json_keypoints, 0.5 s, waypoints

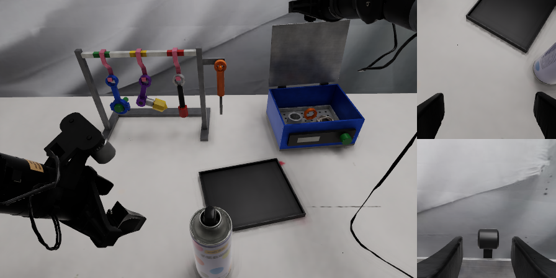R 648 -230 275, 93 7 -37, 8 -100 0, 43. L 252 142 137, 41 -40 -82, -70 -71 0, 84. Camera 16 -12 480, 73 4 -68, 1 -100 -5
{"right": {"points": [537.0, -239.1, 318.7, 645.6, -198.5, 274.6, 650.8, -261.7, 274.6]}, "left": {"points": [203.2, 190.2, 235.5, 216.1, 104.6, 137.5, 288.5, 178.6, 137.2]}}

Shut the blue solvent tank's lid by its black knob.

{"right": {"points": [554.8, -239.0, 310.0, 662.9, -198.7, 264.2, 667.9, -262.1, 264.1]}, "left": {"points": [203.1, 190.1, 235.6, 215.7, 104.1, 137.8, 288.8, 178.8, 137.3]}}
